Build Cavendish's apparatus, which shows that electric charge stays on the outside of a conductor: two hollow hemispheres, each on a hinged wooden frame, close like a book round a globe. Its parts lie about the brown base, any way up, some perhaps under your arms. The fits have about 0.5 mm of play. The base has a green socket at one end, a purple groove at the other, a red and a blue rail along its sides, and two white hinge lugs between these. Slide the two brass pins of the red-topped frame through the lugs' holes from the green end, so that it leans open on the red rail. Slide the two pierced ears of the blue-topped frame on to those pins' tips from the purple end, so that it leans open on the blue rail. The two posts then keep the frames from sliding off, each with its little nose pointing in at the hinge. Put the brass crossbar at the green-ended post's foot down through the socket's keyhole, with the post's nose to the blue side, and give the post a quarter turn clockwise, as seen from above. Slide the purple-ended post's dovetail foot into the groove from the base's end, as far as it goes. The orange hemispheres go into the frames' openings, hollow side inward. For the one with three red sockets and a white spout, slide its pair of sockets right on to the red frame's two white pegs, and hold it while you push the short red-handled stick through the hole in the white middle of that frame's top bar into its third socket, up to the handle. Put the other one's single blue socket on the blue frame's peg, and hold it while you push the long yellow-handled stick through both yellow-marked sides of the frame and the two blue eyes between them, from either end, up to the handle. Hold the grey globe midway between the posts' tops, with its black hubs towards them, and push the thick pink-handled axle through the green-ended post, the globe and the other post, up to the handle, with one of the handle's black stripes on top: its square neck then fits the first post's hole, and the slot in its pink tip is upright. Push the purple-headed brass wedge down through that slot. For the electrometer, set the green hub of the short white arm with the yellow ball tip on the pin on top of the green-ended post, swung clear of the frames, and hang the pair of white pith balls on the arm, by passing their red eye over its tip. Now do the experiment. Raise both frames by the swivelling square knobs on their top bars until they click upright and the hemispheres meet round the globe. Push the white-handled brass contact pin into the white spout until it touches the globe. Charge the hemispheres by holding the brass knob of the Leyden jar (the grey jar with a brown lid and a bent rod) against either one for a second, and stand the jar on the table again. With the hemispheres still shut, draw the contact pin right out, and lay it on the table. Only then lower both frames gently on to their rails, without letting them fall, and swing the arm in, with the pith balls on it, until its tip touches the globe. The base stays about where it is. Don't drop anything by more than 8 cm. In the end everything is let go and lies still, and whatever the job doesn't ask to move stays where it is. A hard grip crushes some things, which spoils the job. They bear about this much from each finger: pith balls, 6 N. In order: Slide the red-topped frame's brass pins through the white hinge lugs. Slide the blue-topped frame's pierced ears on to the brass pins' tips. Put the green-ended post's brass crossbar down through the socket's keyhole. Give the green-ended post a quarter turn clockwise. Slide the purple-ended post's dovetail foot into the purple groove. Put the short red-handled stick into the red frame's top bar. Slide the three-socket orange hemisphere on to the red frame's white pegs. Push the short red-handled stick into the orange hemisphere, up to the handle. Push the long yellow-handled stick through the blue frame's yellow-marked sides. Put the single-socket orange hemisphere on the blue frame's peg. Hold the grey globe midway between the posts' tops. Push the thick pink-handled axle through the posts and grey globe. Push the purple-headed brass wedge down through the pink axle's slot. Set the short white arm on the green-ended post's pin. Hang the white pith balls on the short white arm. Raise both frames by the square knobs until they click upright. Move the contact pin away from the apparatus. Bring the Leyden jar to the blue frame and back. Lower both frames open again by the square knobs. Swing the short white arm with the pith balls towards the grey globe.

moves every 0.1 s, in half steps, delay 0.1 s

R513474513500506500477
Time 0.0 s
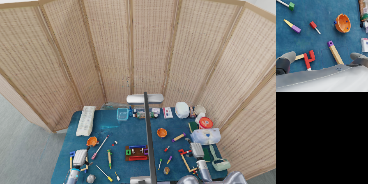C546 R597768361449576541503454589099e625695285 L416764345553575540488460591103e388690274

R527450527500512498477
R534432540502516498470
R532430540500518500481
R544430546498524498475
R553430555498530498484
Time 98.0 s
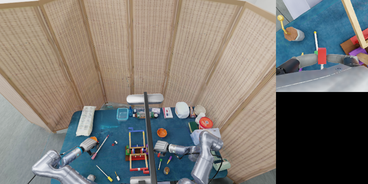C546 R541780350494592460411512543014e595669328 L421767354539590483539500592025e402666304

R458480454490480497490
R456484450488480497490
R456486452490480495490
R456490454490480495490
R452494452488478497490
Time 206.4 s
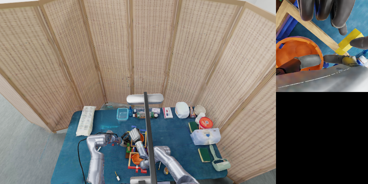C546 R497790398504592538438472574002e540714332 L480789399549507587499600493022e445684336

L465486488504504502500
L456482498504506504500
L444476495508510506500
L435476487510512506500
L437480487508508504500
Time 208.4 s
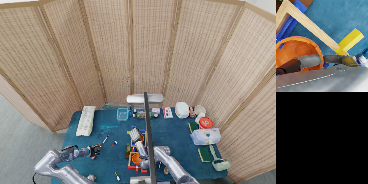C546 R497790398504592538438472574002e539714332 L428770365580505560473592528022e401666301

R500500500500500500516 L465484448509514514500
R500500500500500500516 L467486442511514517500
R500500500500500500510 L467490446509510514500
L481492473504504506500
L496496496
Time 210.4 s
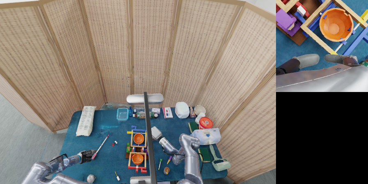C546 R528779387453588504441465572010e581697338 L422768354584510553467587537022e397663291

R529528471477506521500
R518532469475508519500
R510538466475510519500
R502542466475512519492e521532485
R496542464473512519492
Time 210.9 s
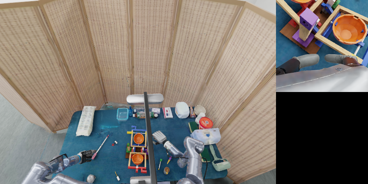C546 R531788379438578490453473584000e587702335 L422768354584510553467587537022e397663291

R492540466473512521500
R494542468475514519500
R494540470475514517500
R493532474479512515500
R497526480485508511500
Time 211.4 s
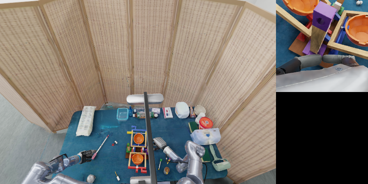C546 R529797372425564483466485593000e589709332 L422768354584510553467587537023e397663291

R499516488492504506500
R499512490492504506500
R499512490492506506500
R501516488492504506500
R499512490492504506500
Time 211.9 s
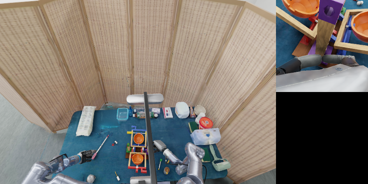C546 R528800369421558482471490595000e589713330 L422768354584510553467587537023e397663291

R499512490492504504500
R499512490492504506500
R499512490494504506500
R500508494
hold
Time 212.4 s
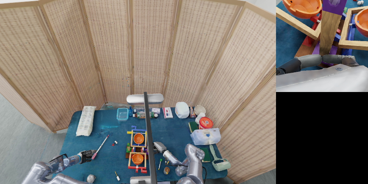C546 R528802367418555481473494596000e589714330 L422768354584510553467587537023e397663291

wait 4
R496500502
R490500501
R490500501
R490498499
R490500499
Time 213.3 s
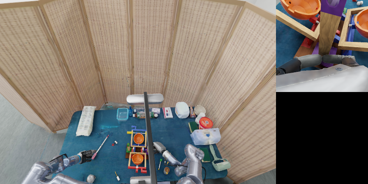C546 R526802368418554481474494596000e589715330 L422768354584510553467587537023e397663291

R490500499
R490500499
R492500500
R490500497
R490500497
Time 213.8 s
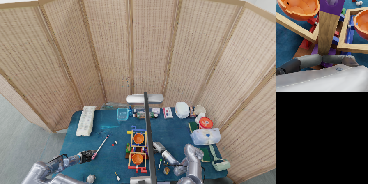C546 R526802368418555482475494597000e588715330 L422768354584510553467587537023e397663291

R500500500
R500500500500500500500
hold
hold
hold
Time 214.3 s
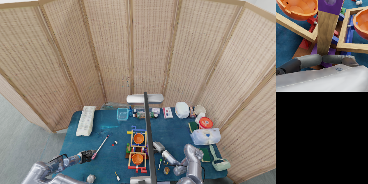C546 R526802368418555482474494596000e589715330 L422768354584510553467587537023e397663290

hold
R522492497502502498500 L498500496497488490514
R544482496504504496500 L499502490493476480514
R562472497508508492500 L497506486493474478521
R566466493510508491500 L499504488493476478516
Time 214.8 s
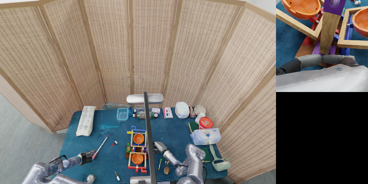C546 R534798367420558487477490597000e593712329 L421768353577503564473592529041e396664289

R556470493508508492500 L498502492495480482510
R556470495508508492500 L498502492495482484511
R558464493510510491500 L497504490495478484511
R562464495510510491500 L501504490495480484507
R560464495510510491500 L500504492495480484510
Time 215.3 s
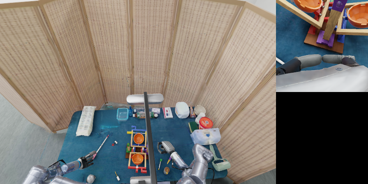C546 R546790366423563497484484597000e600707326 L420769351565496576481596521051e395666288

R564464493513510489500 L500502492495480482509
R560464493510510491500 L499502490493480482506
R564468493510512491500 L499502490493480482509
R566468493513512489500e534486470 L499504490495480482509
R565472491513510489500 L501506490495480484506
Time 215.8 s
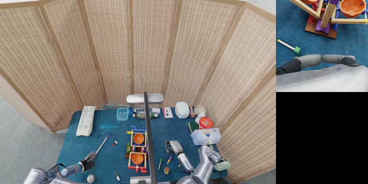C546 R563781364430570513491474596000e608702320 L420770349548491587494599513062e393668286

R564472493512510491500 L498506492495480484509
R569472491512512491500 L498504492495480482509
R569476491511512489500 L498502492495480482506
R567478491511510489500 L499504490493480484508
R569478491513510489500 L500504492493480482508
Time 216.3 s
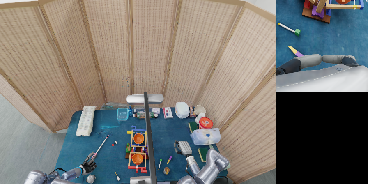C546 R577774363437573525497465594000e613701314 L419770347532490594506599509069e392670284

R569480491513512489500 L500506492493480484506
R569480491513512489500 L499506490495480484505
R571480492513510487500 L499506490495480482505
R569482491513510487500 L498504492495480482500
R540490494506506494500 L499504490493476480500
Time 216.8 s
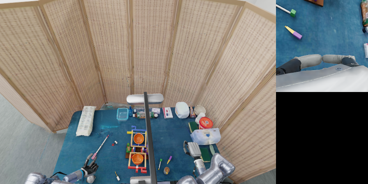C546 R594769361448575540502454589000e617700308 L418772345514491599520598506073e391672283

R512498497e509498482 L499506488491472476500
Re507496486 L499508488489470473500
L499508488489470475500
L499506486491472476500
L499506486491470474500
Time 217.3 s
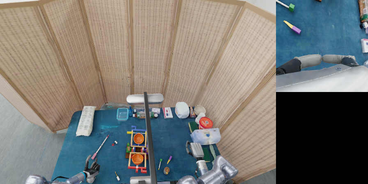C546 R596769361448575541503454589000e619700305 L417774342484501599541591506073e390675281

L497508488491470474500
L499508488491470474500
L497508488491472476500
L499506486491472476500
L497506488491470474500
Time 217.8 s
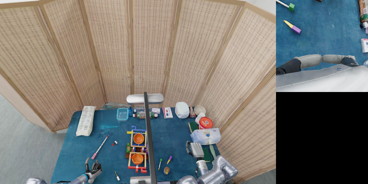C546 R596769361448575541502454589000e619700305 L417776339461516591559580512073e390677279

L499508488491470474500
L499508488493472474500
L497508486493470474500
L497506488493470474500
L497506488491472474500
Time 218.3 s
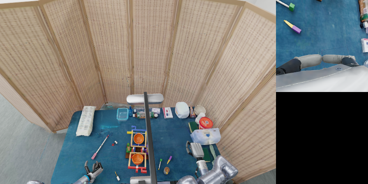C546 R596769361448575541502454589000e619700305 L416778336445531578571567523073e389679277

L498504494495484484500
L498504492497484486500
L497506490495476480500
L498504492495482484500
Re505500490 L500500498498494494500
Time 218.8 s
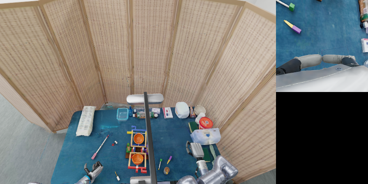C546 R596769361448575541502454589000e619700305 L415779334439544566576556533073e389680276

Re505500490
hold
hold
hold
R502500500 L496504496497488490500
L497506490493476478500
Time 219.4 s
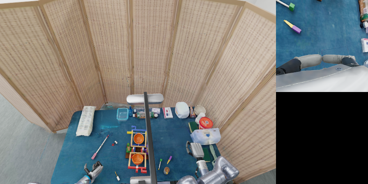C546 R596769361448575541502454589000e619700304 L415779334438547563577554534073e389680275

L497508488493472474500
L499508488493472474500
L497508488493472474500
L497508488493472474500
L497508488493472474500
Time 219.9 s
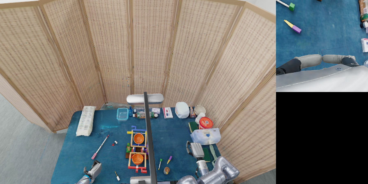C546 R596769361448575541502454589000e619700304 L414782331439567542577537553073e389682274

L499508490493472474500
L497508490495472474500
L497508490495472474500
L497508490495472474500
L497508490497470474500
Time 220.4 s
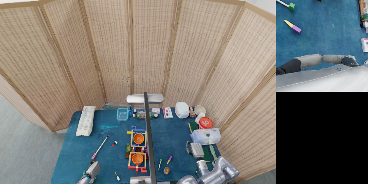C546 R596769361448575541502454589000e619700304 L413784328448582525569523568073e388683272

L497508490497470474500
L497508490497472472500
L494506492499472472500
L493508490499472474500
L495510490499472474500
